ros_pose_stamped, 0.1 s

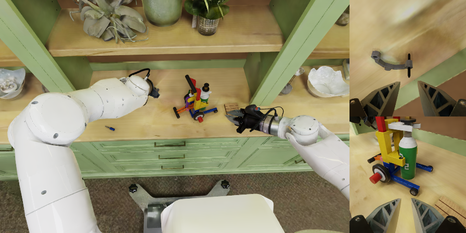R 506 -213 63, 57 66 -50, 76 -66 0, 18. L 688 152 79, 68 -8 -73, 49 79 37, 25. Camera 85 53 809, 50 -2 -87, -5 -100 0
right_pose: {position: {x: 0.5065, y: -0.2126, z: 0.0628}, orientation: {x: -0.788, y: -0.359, z: -0.455, w: 0.209}}
right_gripper: {position: 0.0178}
left_pose: {position: {x: 0.6883, y: 0.1525, z: 0.0793}, orientation: {x: 0.311, y: 0.876, z: 0.081, w: 0.361}}
left_gripper: {position: 0.0254}

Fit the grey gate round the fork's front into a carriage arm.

right_pose: {position: {x: 0.5065, y: -0.2125, z: 0.0628}, orientation: {x: -0.788, y: -0.359, z: -0.454, w: 0.208}}
right_gripper: {position: 0.0181}
left_pose: {position: {x: 0.6861, y: 0.1565, z: 0.0743}, orientation: {x: 0.312, y: 0.876, z: 0.084, w: 0.357}}
left_gripper: {position: 0.0248}
